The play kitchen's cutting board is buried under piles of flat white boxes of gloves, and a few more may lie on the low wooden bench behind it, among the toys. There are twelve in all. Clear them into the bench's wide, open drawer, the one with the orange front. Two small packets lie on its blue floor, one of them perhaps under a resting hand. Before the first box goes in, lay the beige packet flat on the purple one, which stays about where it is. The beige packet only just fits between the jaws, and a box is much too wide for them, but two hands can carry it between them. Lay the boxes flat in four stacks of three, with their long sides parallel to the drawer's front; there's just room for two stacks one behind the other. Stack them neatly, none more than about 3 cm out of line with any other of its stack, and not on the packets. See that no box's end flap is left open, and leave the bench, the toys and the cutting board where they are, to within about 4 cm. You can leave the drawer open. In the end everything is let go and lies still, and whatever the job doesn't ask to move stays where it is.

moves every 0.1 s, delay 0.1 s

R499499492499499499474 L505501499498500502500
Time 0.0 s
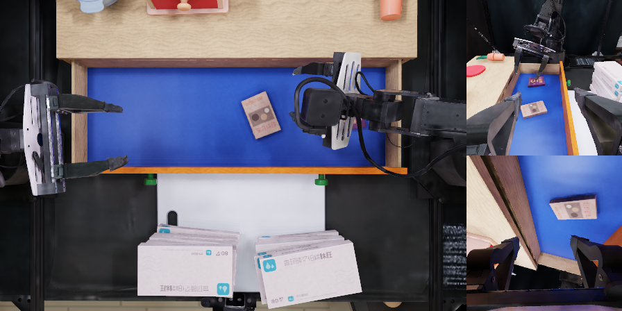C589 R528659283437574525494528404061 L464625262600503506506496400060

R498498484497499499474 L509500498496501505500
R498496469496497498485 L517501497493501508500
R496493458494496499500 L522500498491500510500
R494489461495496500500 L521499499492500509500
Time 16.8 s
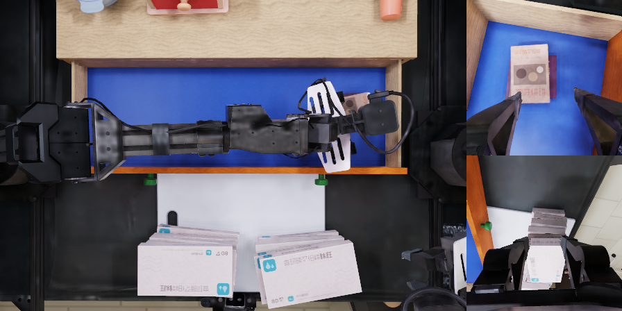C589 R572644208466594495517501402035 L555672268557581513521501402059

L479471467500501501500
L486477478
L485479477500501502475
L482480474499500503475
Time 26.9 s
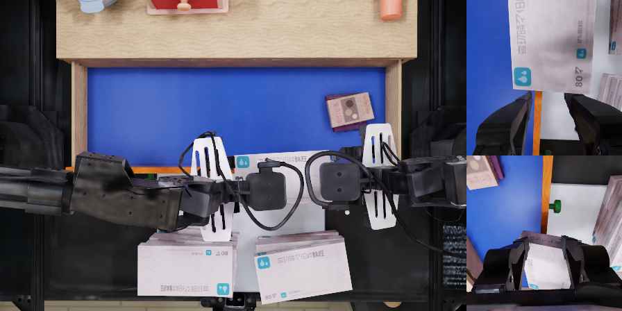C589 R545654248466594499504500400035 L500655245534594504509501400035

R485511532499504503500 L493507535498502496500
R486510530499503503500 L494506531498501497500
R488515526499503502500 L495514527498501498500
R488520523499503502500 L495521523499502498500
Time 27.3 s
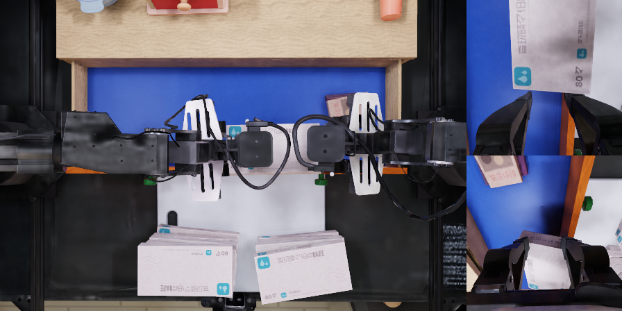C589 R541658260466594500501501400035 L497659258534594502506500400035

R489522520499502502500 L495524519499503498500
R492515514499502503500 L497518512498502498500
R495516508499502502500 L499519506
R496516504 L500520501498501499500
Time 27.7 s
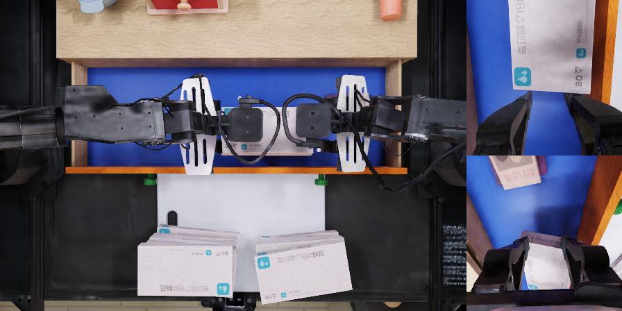C589 R539665267466594501499501400035 L494665267534594501503500400035

R496517503 L499520499
R496513503 L499518498499502500500
R497511502 L500515498
R498509501 L500513497
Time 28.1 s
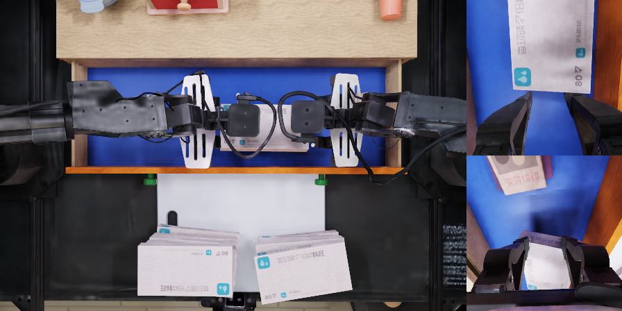C589 R538671269466594501499501400035 L494671269534594501501501400035

R498508501 L500512496
R499507499499500501500 L499512495
R499507498 L499512495499501500500
R500508498500500501500 L500511495
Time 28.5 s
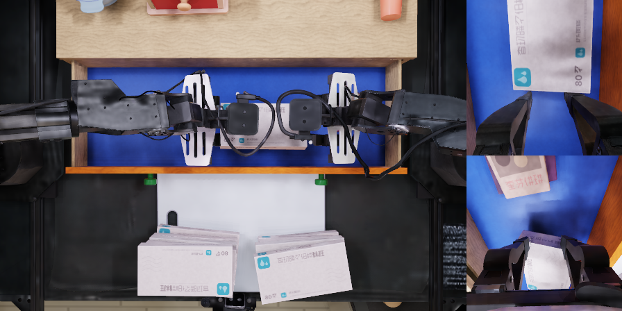C589 R538674270466594501500501400035 L494674269534594501500501400035

R499505498 L499509494
R500502498 L500506494
R500500498 L499505494
R500500498 L500504494
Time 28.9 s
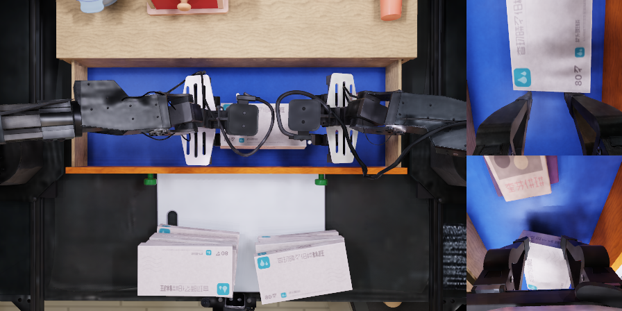C589 R538675270466594501500501400035 L494675269534594501500501400035

R500500498 L500504494
R500500498 L499504494
R499499498 L499503494
R500499498 L499502495
R500499498 L500501497
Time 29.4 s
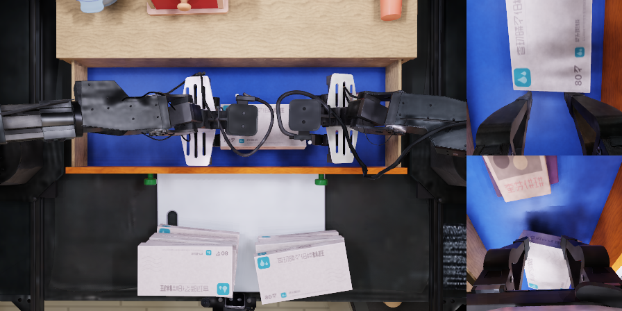C589 R538675270465594501499501400035 L493676269534594500500500400035

R500499498 L500501497
R499499498 L500501497
hold
hold
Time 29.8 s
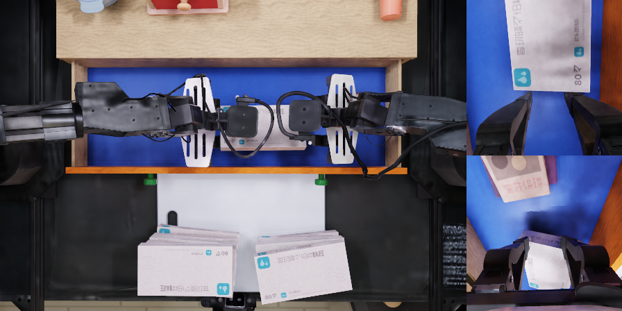C589 R538676270465594501500501400035 L493676268534594500500500400035

hold
hold
R495496509499501502500 L505497508499499499500
R489493517499503503500 L509495516499498498500
R491495531499504502500 L509494529499498498500
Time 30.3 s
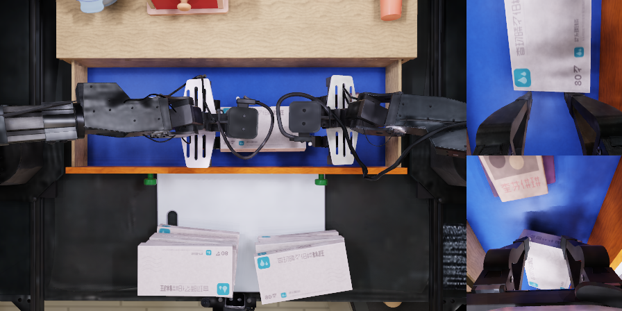C589 R538676269465594500500500400035 L493677268534594499499499400035

R492498541499504501500 L508494541500498497500
R491501543500503501500 L507497543
R491503542 L507498542500500497500
R494511527500500501500 L506505528500501498500
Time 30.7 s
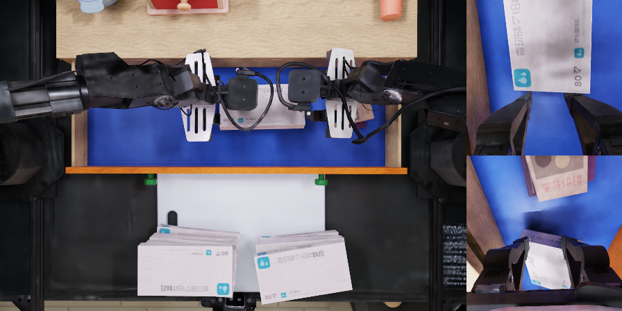C589 R538676282465594501497500400035 L493678281533594499499499400035

R497516515500499500500 L504511515
R497514506 L504508505500501498500
R497509503 L504506503
R502508504500501500500 L497507505500499501500
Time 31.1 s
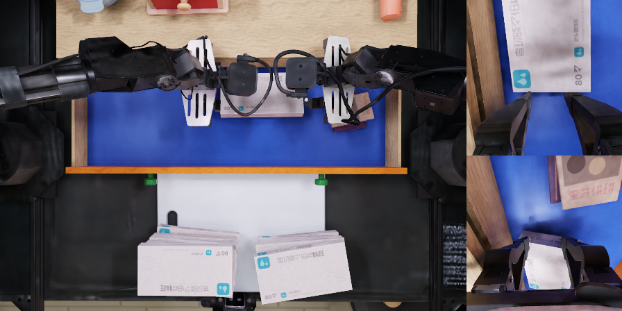C589 R538680287466594501499501400035 L493681286534594498498499400035

R508509505499501498500 L491507507500498503500
R512505504 L487503506
R517502501 L483499505500500501500
R512490500500498499500 L487485502
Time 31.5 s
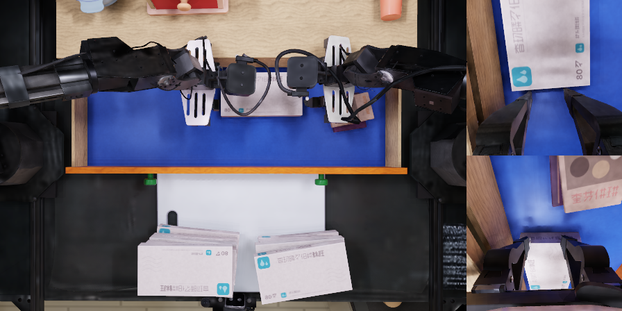C589 R539681288465594501499501400035 L492683286533594498497499400035

R504479498501495499500 L493472499501500499500
R498476488501496499500 L489471488
R492475479501497499500 L484473478501499501500
R490479475 L481480472
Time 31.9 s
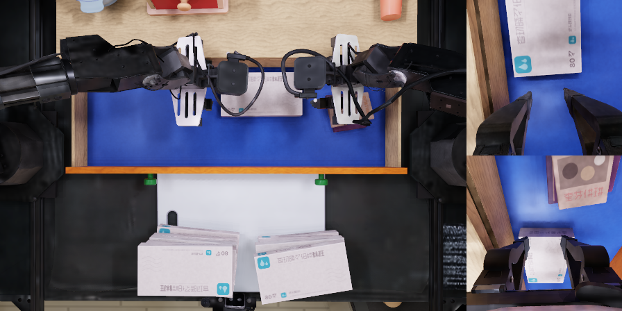C589 R540676287466594501501501400035 L490677286534594499498500400035

R490483472 L480485469
R489486470500500499500 L478488467
R488487468 L478487466
R488488467 L478487466500499502500
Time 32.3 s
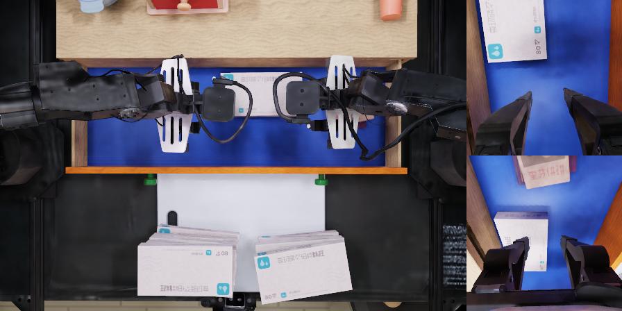C589 R536669274466594500501501400035 L484669273534594500498501400035

R488488467500500499500 L478488466500498502500
R488487467 L478489466
R487487467 L477490466
R488488467 L477490467
